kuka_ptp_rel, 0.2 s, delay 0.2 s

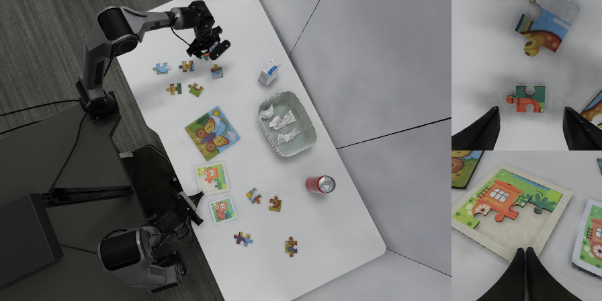R joints 84 114 -9 60 -59 8, 179 -127 16, 77 25 -58, 32 -95 1, 0. L joints 9 122 -86 1 58 80, 409 349 36, -1 1 -100, -96 -27 1, 54. Camera 275 -124 1032, 5 10 -99, 91 -40 1

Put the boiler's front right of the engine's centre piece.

R: GRIP(0.5)
L: PTP_REL {A1 0.01, A2 -0.02, A3 0.06, A4 -0.02, A5 -0.05, A6 0.03}
L: GRIP(55.0)
